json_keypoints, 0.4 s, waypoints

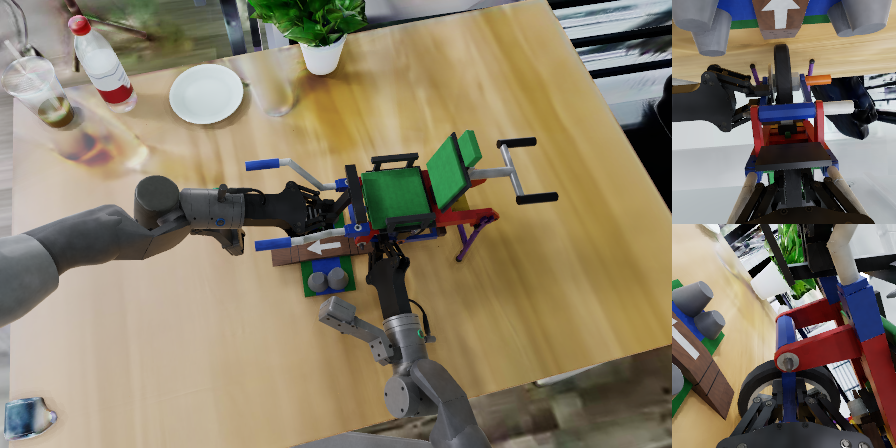R 480 -13 76, 96 27 0, 13 -48 87, 11. L 486 71 150, 25 -90 -35, 96 27 0, 16. Camera 123 25 878, 43 4 -90, 10 -100 0
{"right": {"points": [364.9, -45.8, 75.4, 478.4, -6.0, 62.1, 482.5, -20.9, 89.2]}, "left": {"points": [456.4, 179.4, 192.6, 503.7, 75.9, 150.4, 469.2, 66.3, 150.4]}}

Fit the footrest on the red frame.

{"right": {"points": [364.5, -44.9, 76.0, 478.8, -8.3, 66.5, 481.5, -17.8, 83.9]}, "left": {"points": [456.2, 179.8, 186.7, 495.5, 74.2, 144.3, 476.3, 68.8, 144.4]}}
